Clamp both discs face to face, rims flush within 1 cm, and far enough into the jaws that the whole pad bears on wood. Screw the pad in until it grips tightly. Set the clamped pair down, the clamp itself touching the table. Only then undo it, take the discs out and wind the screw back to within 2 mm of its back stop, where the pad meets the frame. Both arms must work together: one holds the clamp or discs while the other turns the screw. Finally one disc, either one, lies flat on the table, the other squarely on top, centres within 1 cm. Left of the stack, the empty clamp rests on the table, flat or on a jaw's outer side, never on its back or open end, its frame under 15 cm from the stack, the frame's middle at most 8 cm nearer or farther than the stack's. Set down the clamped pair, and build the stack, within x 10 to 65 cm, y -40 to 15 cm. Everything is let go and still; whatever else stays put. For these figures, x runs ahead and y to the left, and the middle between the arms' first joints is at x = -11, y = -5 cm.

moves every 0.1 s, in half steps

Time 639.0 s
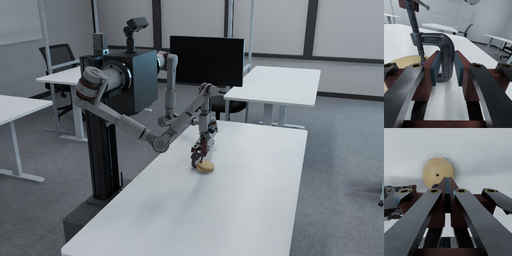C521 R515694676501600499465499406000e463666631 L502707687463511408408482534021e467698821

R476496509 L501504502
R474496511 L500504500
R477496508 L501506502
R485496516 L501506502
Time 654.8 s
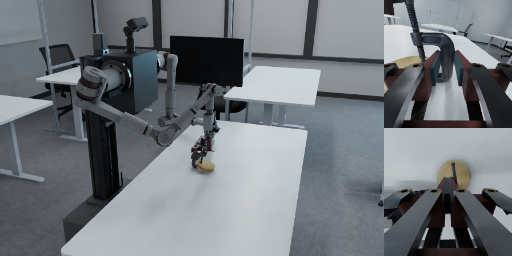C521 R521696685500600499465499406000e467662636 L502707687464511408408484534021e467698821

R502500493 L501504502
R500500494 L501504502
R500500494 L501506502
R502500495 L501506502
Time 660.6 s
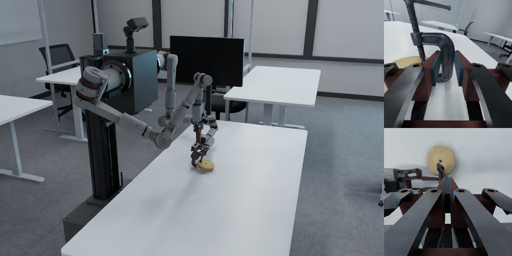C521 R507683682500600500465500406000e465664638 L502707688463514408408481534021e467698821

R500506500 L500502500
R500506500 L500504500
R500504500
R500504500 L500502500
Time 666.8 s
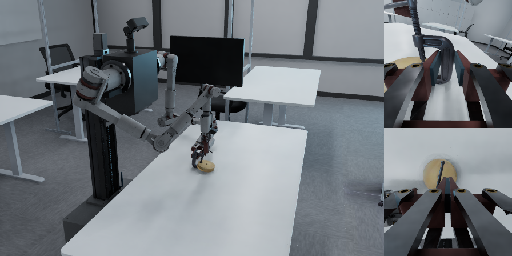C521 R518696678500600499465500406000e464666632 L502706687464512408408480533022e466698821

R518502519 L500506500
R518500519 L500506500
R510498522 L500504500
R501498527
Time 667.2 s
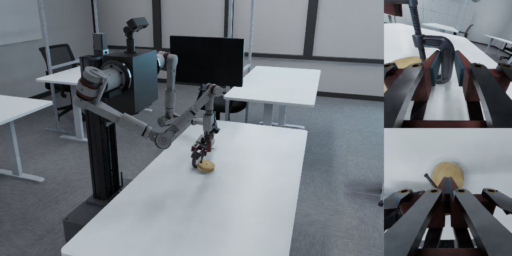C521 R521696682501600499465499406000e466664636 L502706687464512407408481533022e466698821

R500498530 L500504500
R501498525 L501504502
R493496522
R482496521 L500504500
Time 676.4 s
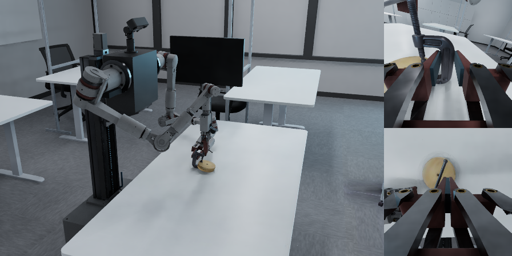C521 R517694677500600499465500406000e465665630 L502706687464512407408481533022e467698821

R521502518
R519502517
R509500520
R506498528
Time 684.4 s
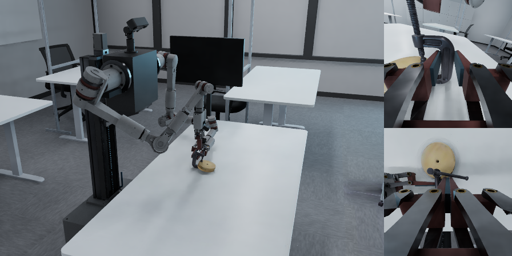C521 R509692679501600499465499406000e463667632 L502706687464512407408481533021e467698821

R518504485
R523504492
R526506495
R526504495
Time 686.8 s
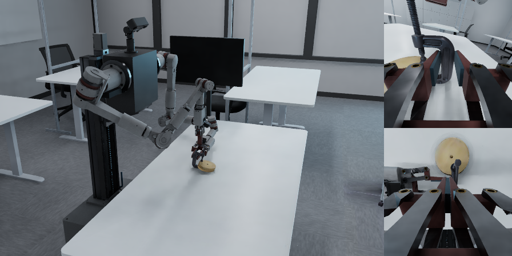C521 R509691689501600499466499406000e464666640 L502706687464512407408481533021e467698822

R487500481
R493500475
R494500472
R495502474
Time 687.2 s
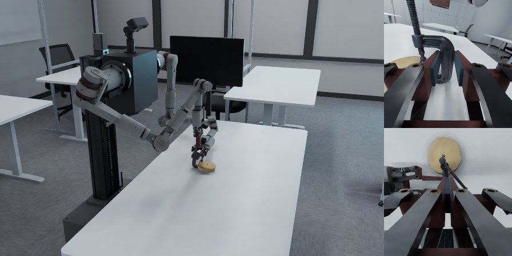C521 R507691684501600499465499406000e463667637 L502706687464512407408481533021e467698822

R504504475
R513504476e506494475
R515504476
R513504476
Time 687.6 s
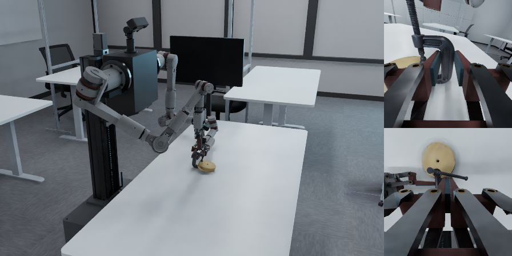C521 R509692679501600500465500406000e463667632 L502706687464512407408481533021e467698822

R518504485
R525504493
R526504495
R523504494
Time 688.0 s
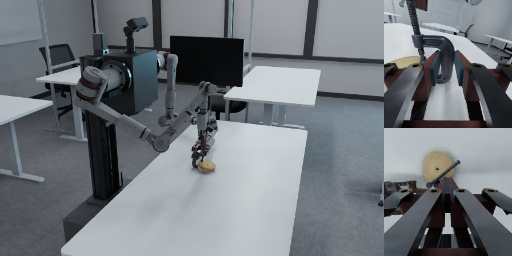C521 R513693678500600500465500406000e464666631 L503706687464512407408481533021e467698822

R522504503
R523502511
R524502513
R520502514
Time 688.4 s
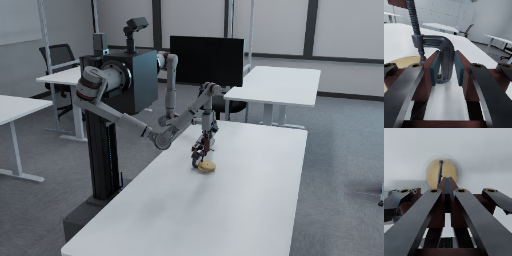C521 R519693679500600499465500406000e466663632 L503706687464512407408481533021e467698822

R513500519
R507500525
R506500528e503496531
R505498526e502496529
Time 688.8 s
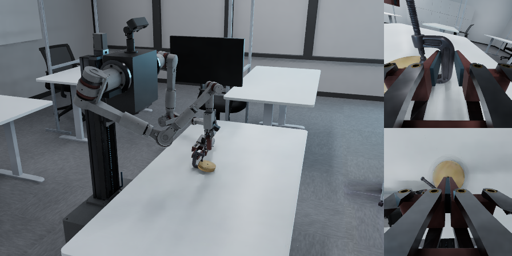C521 R521694683501600499465499406000e467662636 L503706687464512407408481533021e467698822

R496496525
R488496526
R485496524
R487496522
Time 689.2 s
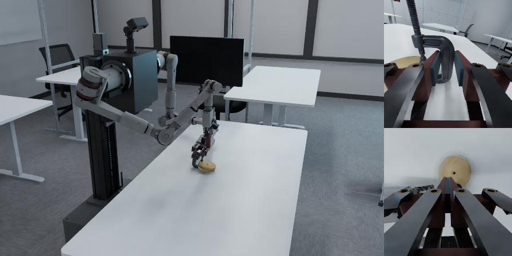C521 R520693688501600499465499406000e467662640 L503706687464512407408481533021e467698822

R482496515
R476496509
R473496508
R475496507
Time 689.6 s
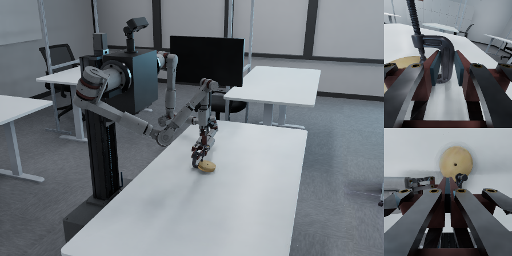C521 R515692690501600499465499406000e466663642 L503706687464512407408481533021e467698822

R478496497
R477496489
R476498485
R478498487
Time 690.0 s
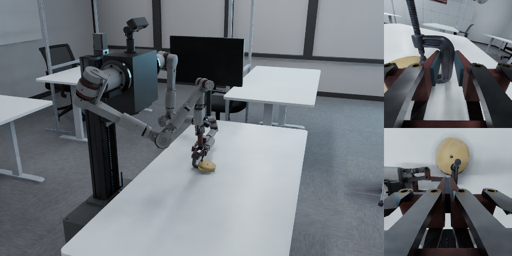C521 R509691689501600499466499406000e464666641 L503706687464512407408481533021e467698822

R487498481
R493500475
R494502472
R495502474
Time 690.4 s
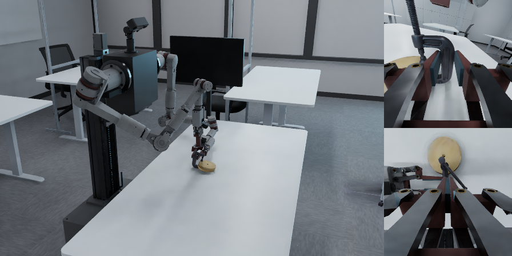C521 R507691684501600499465499406000e463667637 L503706687464512407408481533021e467698822

R502502476e503498473
R511504477e506494475
R514504474
R513504476
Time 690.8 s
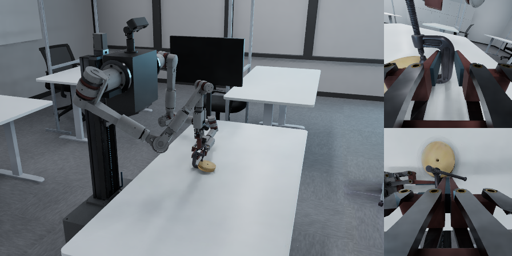C521 R509691679501600499465500406000e463667632 L503706687464512407408481533021e467698822

R518504485
R524504491
R527504492
R525504493
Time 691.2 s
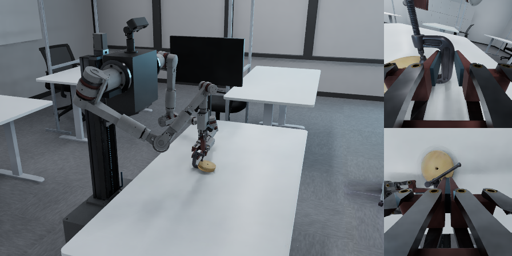C521 R514692677500600500466500406000e464665631 L503706687464512407408481533021e467698822

R522504503
R523504511
R523502511
R520502514
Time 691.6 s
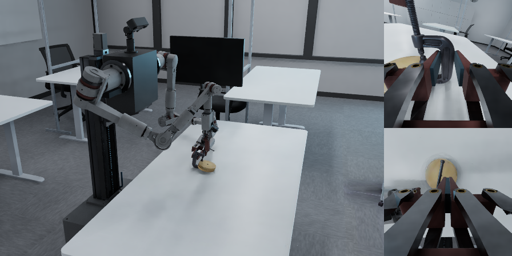C521 R519693678500600499465500406000e466663631 L503706687464512407408481533021e467698822

R513500519
R509500524
R508500527e503496531
R505498526e503496531
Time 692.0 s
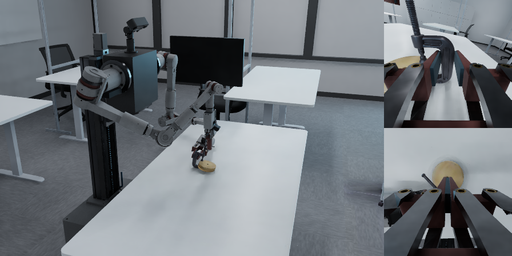C521 R522693682501600498465499406000e467662636 L503706687464512407408481533021e467698822

R497496527
R488496526
R485496524
R487496524
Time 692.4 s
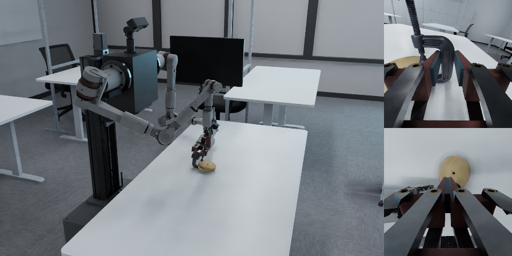C521 R520692688501600499465499406000e467662640 L503706687464512407408482533021e467698822

R483496517
R476496509
R473496508
R475496507
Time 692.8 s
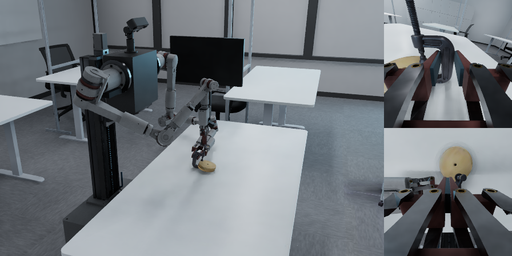C521 R515691690501600499465499406000e466663642 L503706687464512407408481533021e467698822

R478496497
R477496489
R476496487
R479498489
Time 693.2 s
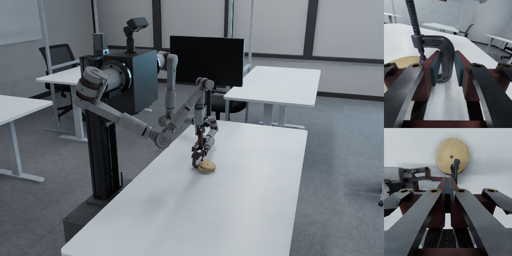C521 R510690689501600499466499406000e464665641 L503706687464512407408481533021e467698822

R487500481
R491500476e499502473
R492500473e501502472
R494500472
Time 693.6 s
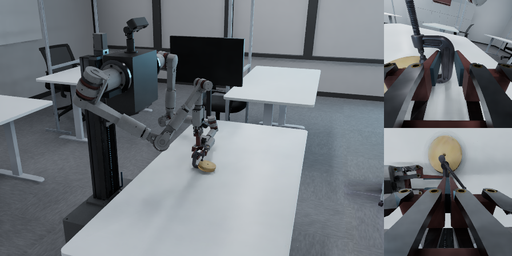C521 R507690684501600499465500406000e463667636 L503706687464512407408481533021e467698822

R502502476
R511504477
R514504474
R513504476
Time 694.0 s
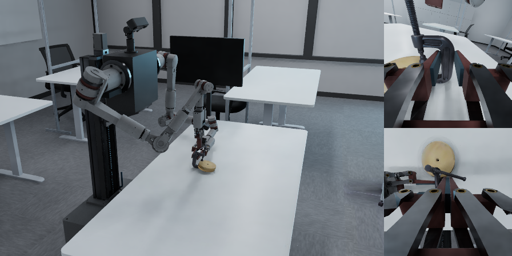C521 R509691679501600499465499406000e463667633 L503706687464512407408481533021e467698822

R518504485
R524506489
R524506491
R523504492
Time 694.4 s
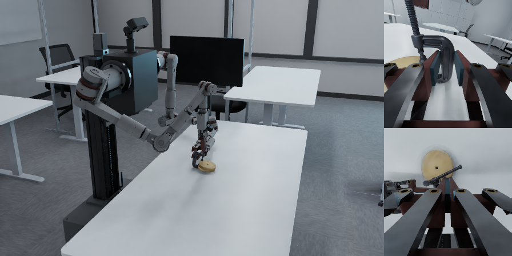C521 R514692677500600500465500406000e464665631 L503706687464512407408481533021e467698822

R522502503
R523504511
R523504511
R521502511
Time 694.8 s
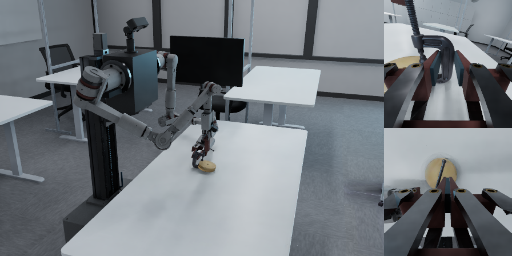C521 R519693678500600499465500406000e466663632 L503706687464512407408481533021e467698822

R515500518
R509500524
R508500527
R508498527e504494528
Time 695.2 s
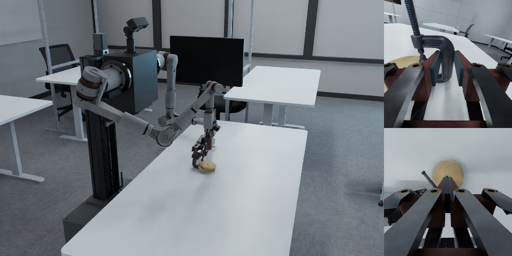C521 R522693683501600499465499406000e468661636 L503706687464512407408481533021e467698822

R499496526e499498528
R488496526
R486496526
R487498524
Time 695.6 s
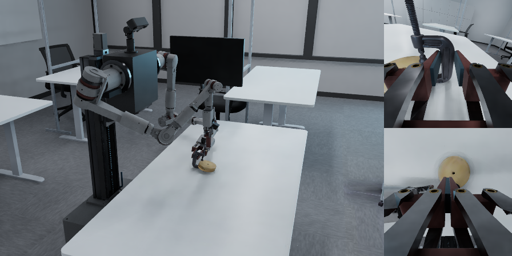C521 R520692688501600499465499406000e468661640 L503706687464512407407482533021e467698822

R482496515
R476494511
R474496510
R476496509
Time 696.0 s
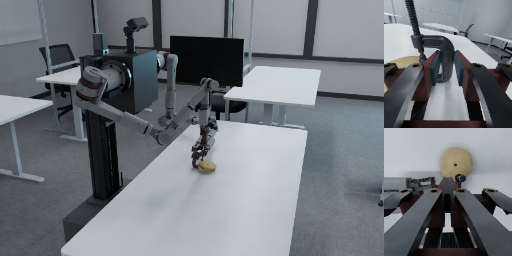C521 R515691690501600499465499406000e466663642 L503706687464512407408481533021e467698822

R478496497
R477496489
R477496489
R479498489
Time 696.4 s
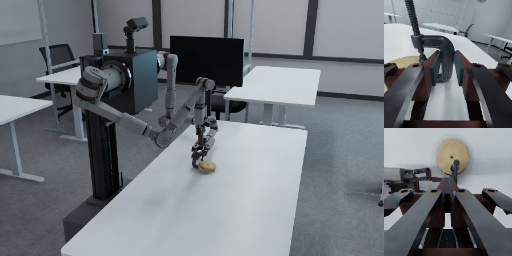C521 R510690689501600499466499406000e465665641 L503706687464512407408481533021e467698822

R487500494
R494500489
R494500483
R496500482
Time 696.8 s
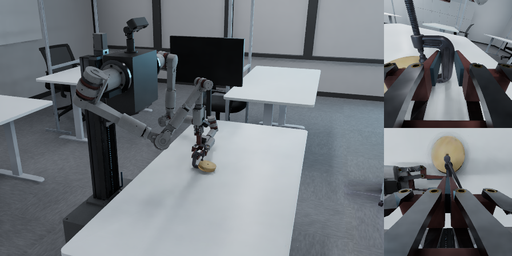C521 R508690687501600499465499406000e464666639 L503706687464512407408481533021e467698822

R496500484e501498480
R495500485e501498480
R496502484
R498502490
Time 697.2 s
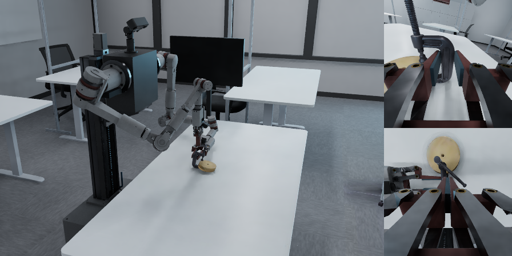C521 R507690684501600499465500406000e463667636 L503706687464512407408481533021e467698822

R501500491
R503500490
R504502492
R504502492
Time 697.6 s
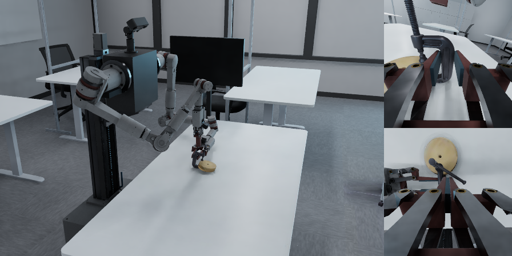C521 R508690682500600499465499406000e463667635 L503706687464512407408481533021e467698822

R504502492
R502502493
R502500495
R502500495
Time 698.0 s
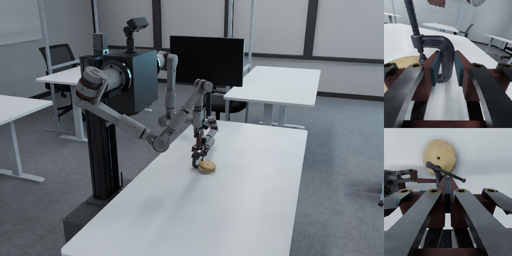C521 R508690681501600499465499406000e463667634 L503706687464512407408481533021e467698822

R502500495
R502500495
R502500495
R502502495
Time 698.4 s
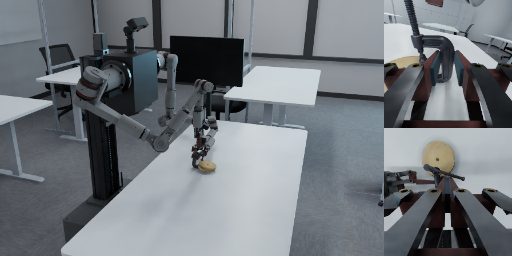C521 R509691680501600499465499406000e463667633 L503706687464512407408481533021e467698822

R503502497
R503500497
R501500496
R501500496
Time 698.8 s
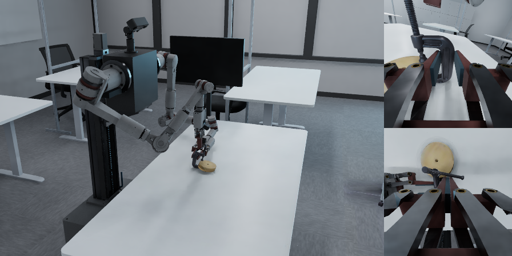C521 R509691679501600499465499406000e463667632 L503706687464512407408481533021e467698822

R502502495
R503502497
hold
hold
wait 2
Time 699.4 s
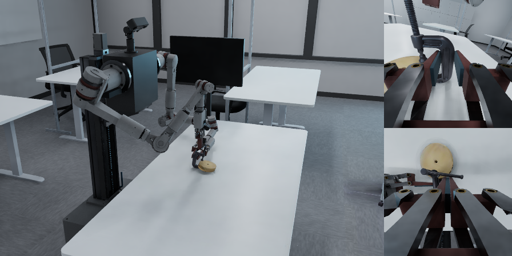C521 R509691679501600499465499406000e463666632 L503706687464512407408481533021e467698822

R511502496
R523504492
R524504491
R523504492
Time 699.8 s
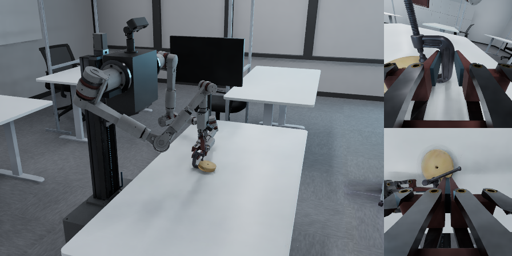C521 R514692677500600499466500406000e465665631 L503706687464512407408481533021e467698822

R523504500
R524504508
R524504513
R521502511
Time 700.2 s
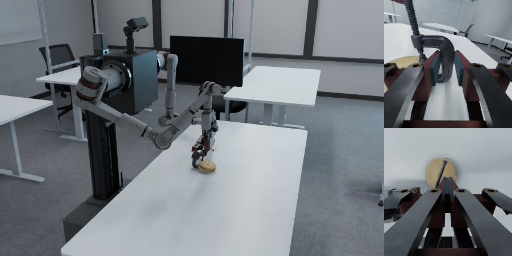C521 R518692678500600500465500406000e466663631 L503706687464512407408481533021e467698822

R513500519
R509500524
R510500526
R509500524e504494528
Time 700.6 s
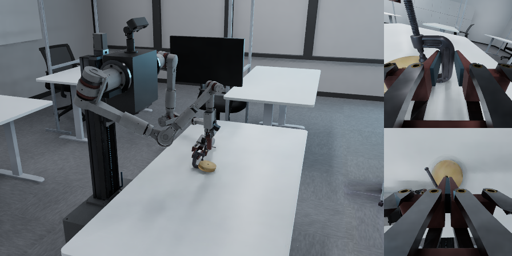C521 R522693682501600499465499406000e468661635 L503706687464512407408481533021e467698822

R499496526e500498530
R489494528
R486496526
R489498523
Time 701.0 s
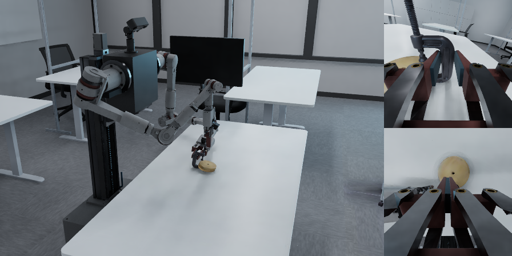C521 R520692688501600499465499406000e468661640 L503706687464512407407482534021e467698822

R483496517
R477494513
R474496510
R476496509
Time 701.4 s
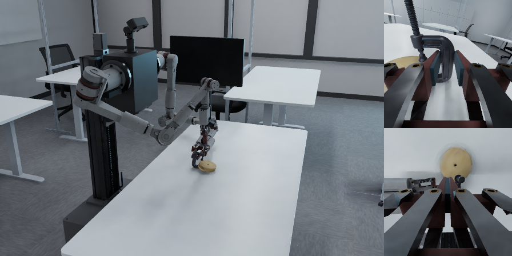C521 R516691690501600499465499406000e466663642 L502706687464512407408481533021e467698822

R477496500
R476496492
R476498487
R479498489
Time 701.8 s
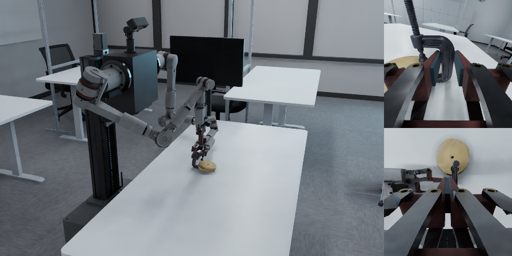C521 R510690689501600499466499406000e465665641 L502706687464512407408481533021e467698822

R483498483
R489500476
R490502474
R491500476
